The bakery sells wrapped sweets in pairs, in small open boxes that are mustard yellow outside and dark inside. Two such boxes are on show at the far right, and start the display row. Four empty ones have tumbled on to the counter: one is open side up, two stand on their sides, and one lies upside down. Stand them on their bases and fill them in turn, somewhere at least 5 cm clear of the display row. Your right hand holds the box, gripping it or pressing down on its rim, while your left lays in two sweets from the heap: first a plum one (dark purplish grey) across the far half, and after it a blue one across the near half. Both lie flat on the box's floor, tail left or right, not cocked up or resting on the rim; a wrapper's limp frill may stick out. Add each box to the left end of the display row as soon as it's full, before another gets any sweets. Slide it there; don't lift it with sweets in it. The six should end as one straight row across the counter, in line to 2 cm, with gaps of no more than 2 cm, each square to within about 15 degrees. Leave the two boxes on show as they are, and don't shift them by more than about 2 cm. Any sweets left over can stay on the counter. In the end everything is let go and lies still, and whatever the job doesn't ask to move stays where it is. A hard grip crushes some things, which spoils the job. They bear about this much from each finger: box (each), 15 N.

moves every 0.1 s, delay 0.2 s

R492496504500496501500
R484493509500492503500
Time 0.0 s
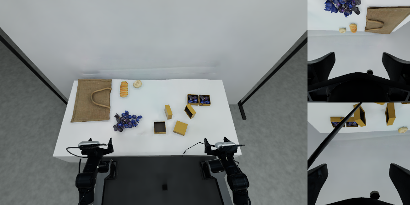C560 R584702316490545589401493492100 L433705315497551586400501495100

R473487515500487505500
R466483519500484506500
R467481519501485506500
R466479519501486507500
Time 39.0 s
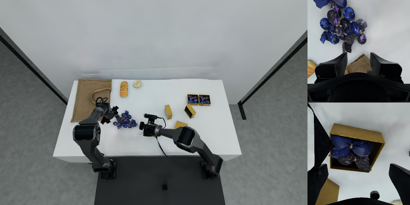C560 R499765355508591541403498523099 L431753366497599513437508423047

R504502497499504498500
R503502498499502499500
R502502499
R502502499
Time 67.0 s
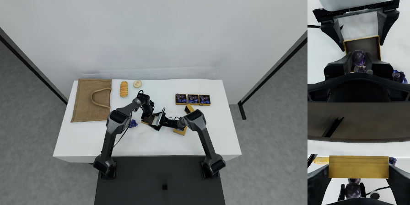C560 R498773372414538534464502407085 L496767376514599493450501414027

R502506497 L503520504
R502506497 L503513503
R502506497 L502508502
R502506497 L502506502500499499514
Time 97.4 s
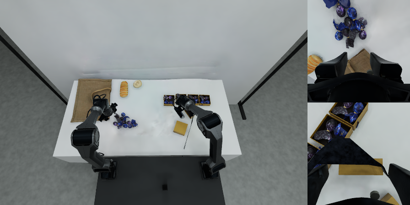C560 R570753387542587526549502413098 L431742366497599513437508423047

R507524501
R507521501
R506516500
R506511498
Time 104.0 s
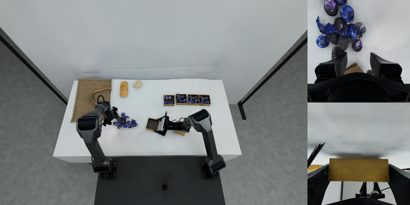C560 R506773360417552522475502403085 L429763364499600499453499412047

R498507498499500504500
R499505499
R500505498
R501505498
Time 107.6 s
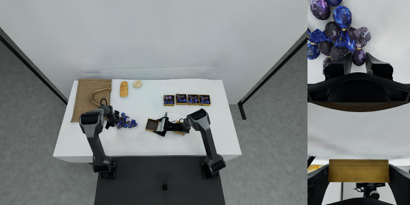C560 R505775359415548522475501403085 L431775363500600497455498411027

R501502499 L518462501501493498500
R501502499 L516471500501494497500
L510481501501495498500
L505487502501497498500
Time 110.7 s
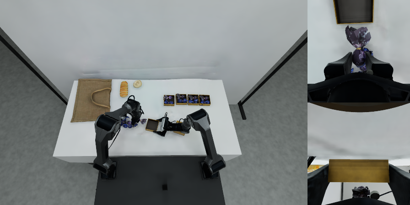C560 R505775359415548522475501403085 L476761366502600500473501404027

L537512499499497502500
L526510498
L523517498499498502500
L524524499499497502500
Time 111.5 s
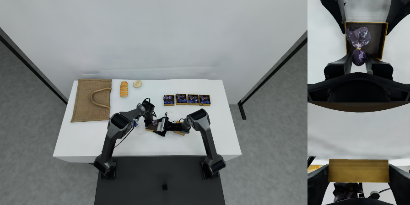C560 R505775359415548522475501403085 L495768366501600499479499402027

L499524506
L498515505
L498509504
L497506504501500501514
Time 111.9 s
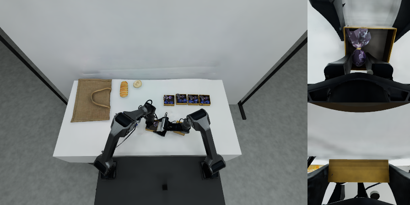C560 R505775359415548522475501403085 L497775366501600499479499402027

L497506504501500501506
L498505505
L498505507
L498505505
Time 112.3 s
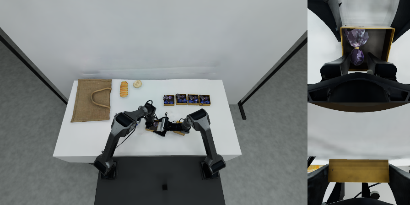C560 R505775359415548522475501403085 L496776365499600498479497402034

L499505504
L499504504
L499495503
L499485502
L492468502
L487452502
L477449501
L470456496
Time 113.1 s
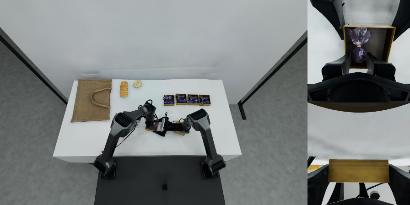C560 R505775360415548522475501403085 L496772367500600500479500402032

L471471491497502502500
L475481488496502503500
L484490488496502503500
L490495488497502502500
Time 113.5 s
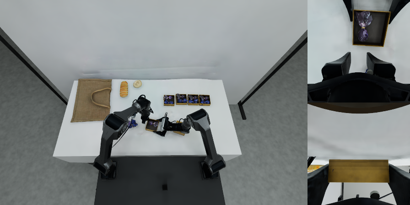C560 R505775360415548522475500403085 L489758369502600503481503402032

L494498489497502502500
L495498490497502502500
L496498491497502502500
L496498491497502501500
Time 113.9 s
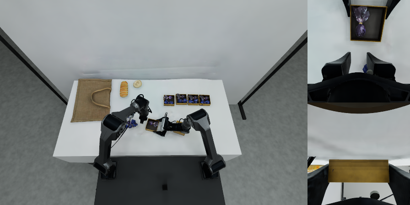C560 R505775360415548522475500403085 L487757369501600502481502402032

L496499492
L498499494
L499500497
hold
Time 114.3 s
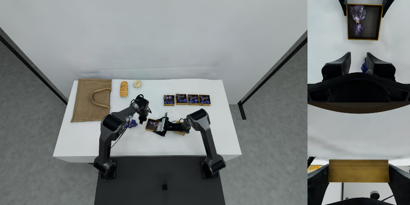C560 R505775360415548522475500403085 L486756367500600501479501402032

hold
hold
L490502499500503500505
L479505499500507500505
L469508499501512500511
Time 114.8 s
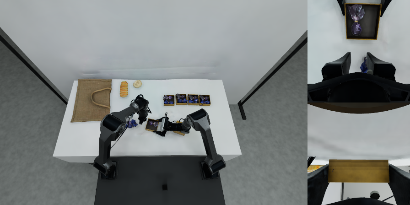C560 R505775360415548522475500403085 L485756366499600500478500403033

L463509501501514500509
L462509502502516500500
L461509501502517499505
L461509499502517499505
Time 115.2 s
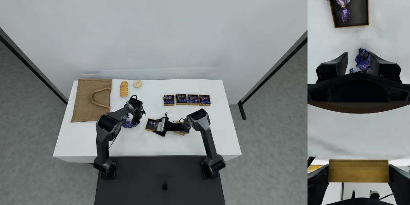C560 R505775360415548522475500403085 L474759364499600498467497406045

L463508499502516499500
L475506501502512500500
L480505501503510500500
L483504501503509500500
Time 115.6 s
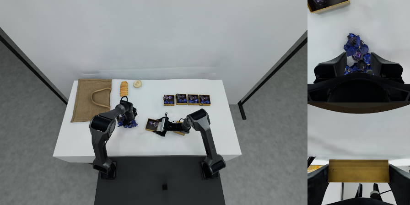C560 R505775360415548522475500403085 L461761362499600497450497413049

L483504501503508500500
L484503501502507500500
L487503502502506500500
L489502502502506500500
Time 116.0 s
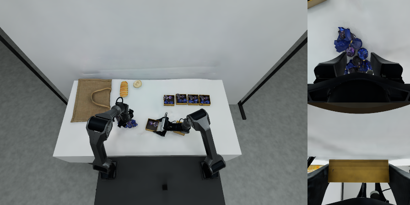C560 R505775360415548522475500403085 L456763361499600497444497417049

L491502503502505500500
L492502503502505500500
L492502502502504500500
L492502502502504500500
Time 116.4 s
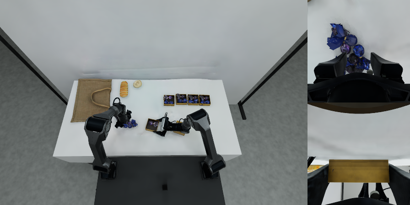C560 R505775360415548522475500403085 L452763360500600497439497421049

L495501503502503500500
L498501504
L499501505
L500500504
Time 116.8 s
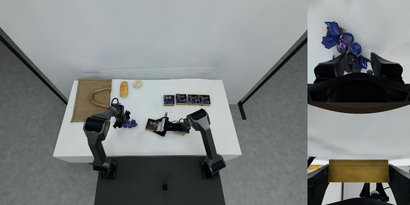C560 R505775360415548522475500403085 L450764359500600497436497423049

L500500504
L500500504
L500500503
L500500502
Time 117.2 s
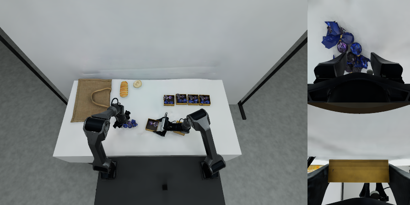C560 R505775360415548522475500403085 L450764359500600497436498423049

hold
hold
hold
L500510500500500500485
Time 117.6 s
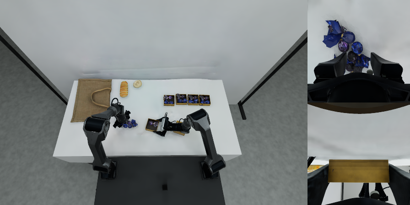C560 R505775360415548522475500403085 L450764360500600499436499423049

L500520501500500500485
L500532500500500500492
L500539498
L499535498
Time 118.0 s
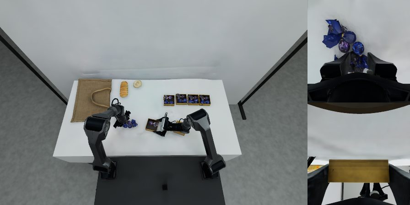C560 R505775360415548522475500403085 L450767361500600500435500424035

L499528499
L499517499
L499509499
L499505498499499500486
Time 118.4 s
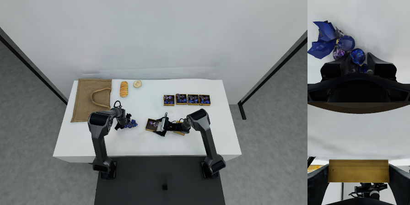C560 R505775360415548522475500403085 L450776361500600500435500424035

L499504497498499500486
L499504497498499501493
L499504497498499501494
L499504497498499500494
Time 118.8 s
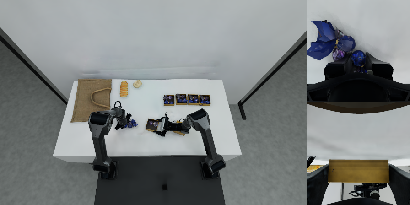C560 R505775360415548522475500403085 L450777361500600501435500424027

L500504498499499500494
L500495499499500500504
L500485499
L504468499499499499500
L509452501499497499500
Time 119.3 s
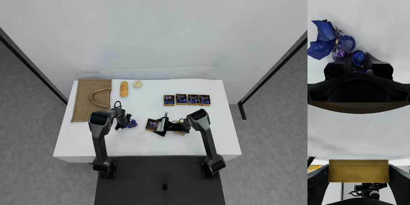C560 R505775360415548522475500403085 L450777360500600500435500424027

L517447504500496497500
L524450504501495495500
L522462502500496495500
L518471501500497496500
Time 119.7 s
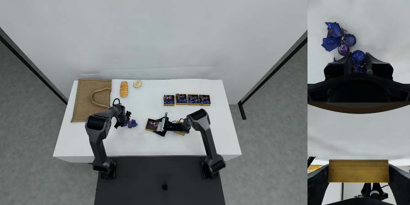C560 R505775360415548522475500403085 L452765360500600498437498423027

L512481501501498497500
L508487502
L506490503
L505491503
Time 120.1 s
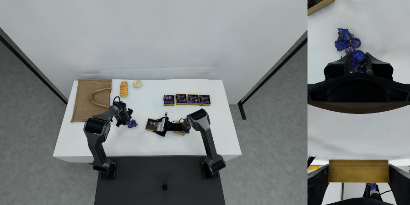C560 R505775360415548522475500403085 L456759360503600496439499421027

L505491503
L505491503
L504492503
L502495503
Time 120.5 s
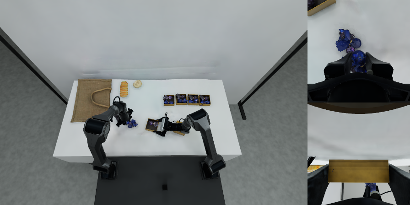C560 R505775360415548522475500403085 L456758360504600497439500421027

L501498502
hold
hold
hold
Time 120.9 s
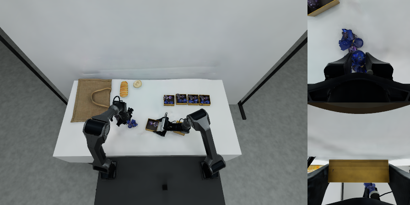C560 R505775360415548522475500403085 L457757361505600498440501420027

L511502500
L522504499499500499500
L533507498499499497500
L539511496498499497500
L542513496498499497500
L529511498
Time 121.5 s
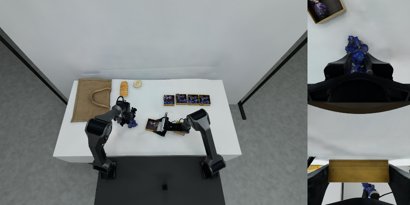C560 R505775360415548522475500403085 L465757361506600498440503420027

L529510498499498498500
L533511498499498497500
L541512498499498497500
L530511498
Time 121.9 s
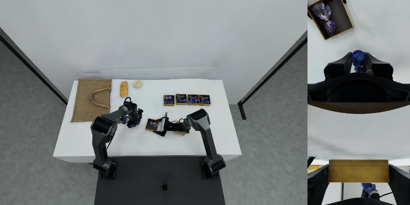C560 R505775360415548522475500403085 L476759359509600496440502420027

L530511498500499497500
L533512498500499497500
L541513498499499497500
L531510499
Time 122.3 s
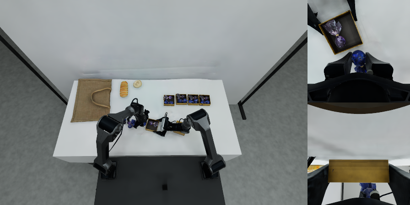C560 R505775360415548522475500403085 L485761358511599496441503419027

L527517498499498498500
L526525498499498498500
L524526498
L515529499
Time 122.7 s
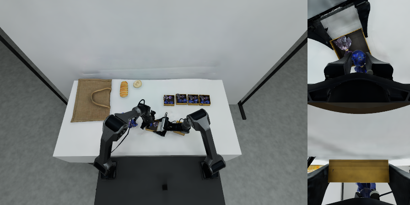C560 R505775360415548522475500403085 L497764358514599495442505419027

L507531500
L502528501
L500524501
L499516500
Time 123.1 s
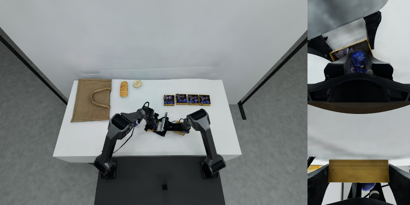C560 R505775360415548522475500403085 L503772357516599495443505418027

L498511499
L498511499500501500514
L498511499500501500506
L498510499
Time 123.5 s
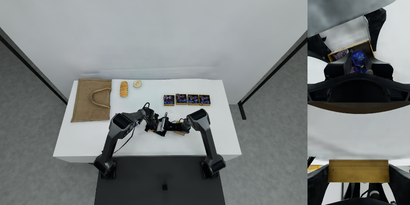C560 R505775360415548522475500403085 L503775358516599495444505418027

L497508498
L496507498
L497504498
L497503498
